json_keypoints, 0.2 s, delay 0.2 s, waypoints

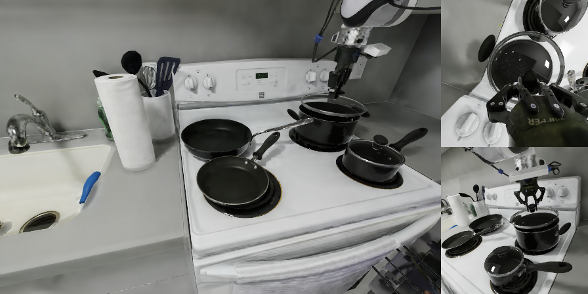R 634 -148 177, 1 1 -100, -20 98 1, 35. Camera 200 584 400, 74 -40 -53, -48 -88 0
{"arm": {"points": [633.8, -149.9, 297.1, 640.0, -175.6, 176.8, 628.9, -121.2, 177.4]}}

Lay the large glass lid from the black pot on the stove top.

{"arm": {"points": [640.6, -152.3, 320.4, 642.5, -162.2, 200.4, 638.6, -142.6, 200.4]}}
